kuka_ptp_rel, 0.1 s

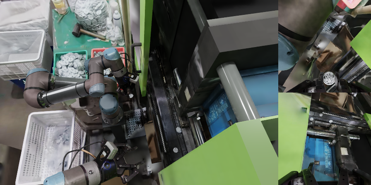R joints 171 -133 110 -102 -142 49, 116 -73 558, 84 22 -50, -26 97 0, 52. L joints 86 -158 139 -86 -111 52, 140 331 247, 22 -39 -89, 86 52 -2, 28. Camera 103 -173 1318, 8 43 -90, 98 -18 0

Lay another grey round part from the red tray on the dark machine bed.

R: GRIP(52.2)
L: PTP_REL {A1 -7.22, A2 2.09, A3 0.21, A4 -3.76, A5 3.11, A6 -7.95}
L: GRIP(0.1)
